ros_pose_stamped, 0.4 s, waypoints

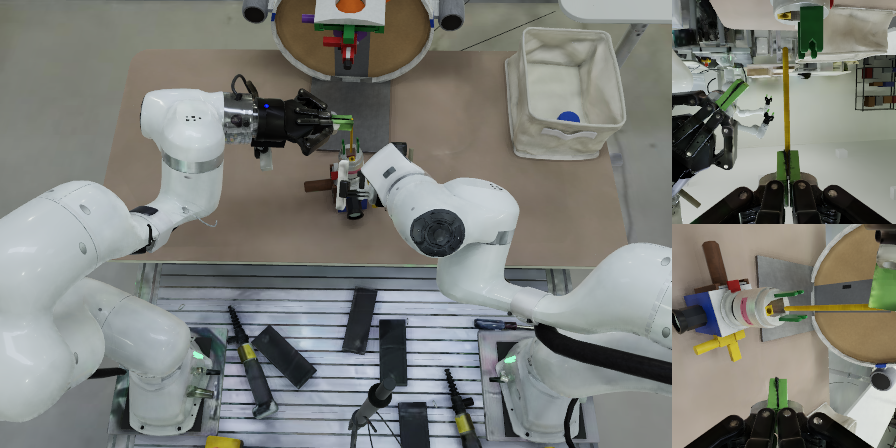R 298 -56 247, 71 16 -68, 70 -5 71, 0. L 348 24 312, 14 -95 -27, 99 14 0, 4. Camera -245 18 1165, 42 2 -91, 2 -100 -1
right_pose: {position: {x: 0.2981, y: -0.0555, z: 0.2465}, orientation: {x: 0.643, y: 0.655, z: 0.332, w: 0.218}}
right_gripper: {position: 0.0000}
left_pose: {position: {x: 0.3477, y: 0.0236, z: 0.3122}, orientation: {x: 0.522, y: 0.601, z: -0.396, w: 0.457}}
left_gripper: {position: 0.0038}

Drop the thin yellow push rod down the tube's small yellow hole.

right_pose: {position: {x: 0.2980, y: -0.0556, z: 0.2466}, orientation: {x: 0.643, y: 0.655, z: 0.332, w: 0.217}}
right_gripper: {position: 0.0004}
left_pose: {position: {x: 0.3482, y: 0.0225, z: 0.2975}, orientation: {x: 0.522, y: 0.601, z: -0.397, w: 0.457}}
left_gripper: {position: 0.0000}
